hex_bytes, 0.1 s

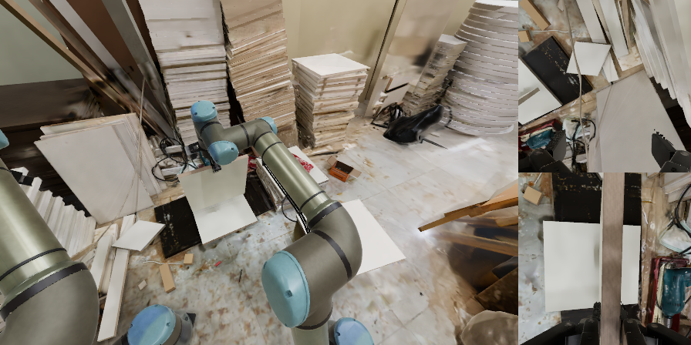R -178 587 607, -8 97 24, -43 -25 87, 19. L -678 425 375, 5 89 46, -100 2 7, 88. Camera 987, 1 71 70, 100 -2 0

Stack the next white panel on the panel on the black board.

7FE79E86C76D8017FEFF1800800800800800800000
